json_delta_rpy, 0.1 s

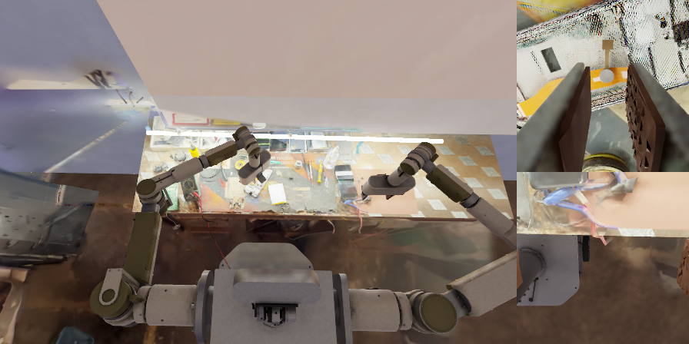R 385 -403 193, 1 -2 -100, 3 -100 2, 84. L 495 61 55, 0 0 -100, -69 73 0, 17. Camera 39 23 1314, 36 2 -93, 2 -100 -1

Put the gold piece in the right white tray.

{"left": {"position": {"x": -0.7, "y": -0.5, "z": -1.3}, "grip": 0.21}}
